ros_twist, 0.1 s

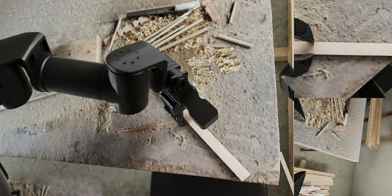R 374 -321 217, 77 26 -59, 31 -95 -2, 95. L 282 -48 17, -20 0 -98, -71 69 14, 25. Camera 140 -213 715, 26 40 -88, 11 -92 -38

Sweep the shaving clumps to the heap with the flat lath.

right_twist: {linear: {x: 0.000, y: 0.000, z: 0.000}, angular: {x: 0.00, y: 0.00, z: 0.00}}
right_gripper: {position: 0.095}
left_twist: {linear: {x: -0.005, y: -0.001, z: 0.012}, angular: {x: 0.00, y: 0.00, z: 0.00}}
left_gripper: {position: 0.000}
